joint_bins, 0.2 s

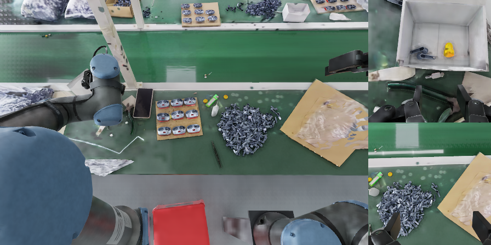R joints -73 -55 -112 -78 81 15, 373 -376 415, 46 -3 -89, -3 -100 2, 88. L joints -81 -98 -128 -32 105 -52, 491 315 79, 17 29 -94, 88 -47 1, 45. Camera 72 2 759, 44 1 -90, 0 -100 -1

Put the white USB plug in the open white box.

128 128 128 128 128 128 255 128 127 128 128 129 127 132
